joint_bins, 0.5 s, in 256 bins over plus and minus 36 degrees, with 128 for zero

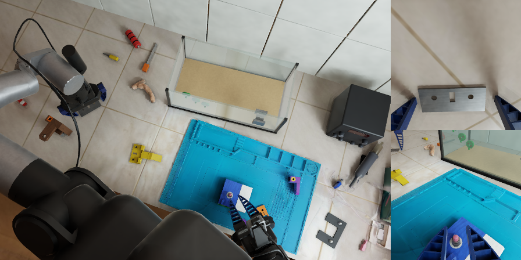R joints -25 -78 74 -132 90 12 39, 248 -41 84, 40 84 -36, 90 -43 -1, 22. L joints 39 94 10 -103 90 55 18, 191 521 8, 0 1 -100, 95 -31 0, 92. Camera 127 12 1055, 21 17 -96, 64 -77 0

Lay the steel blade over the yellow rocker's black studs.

128 128 128 128 128 128 128 55 130 128 130 128 129 129 128 227
